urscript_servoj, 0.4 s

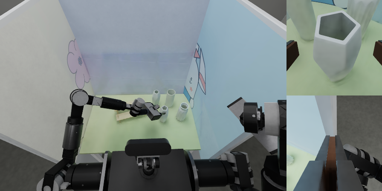R joints 115 106 93 63 -27 120 50, 81 -372 695, 26 -63 -73, -94 -35 -3, 0. L joints -40 102 32 -94 122 -17 91, 472 -120 210, 43 -69 -59, -85 -53 0, 74. Camera -114 5 1130, 63 1 -78, -2 -100 -3
servoj([2.0103, 1.8521, 1.6257, 1.0970, -0.4711, 2.0980, 0.8776]) # right
rq_move(255) # right
servoj([-0.6908, 1.7800, 0.5656, -1.6347, 2.1323, -0.2966, 1.5814]) # left
rq_move(0) # left

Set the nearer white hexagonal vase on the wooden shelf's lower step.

servoj([-0.6404, 1.8018, 0.5752, -1.5677, 2.0746, -0.2760, 1.6695]) # left
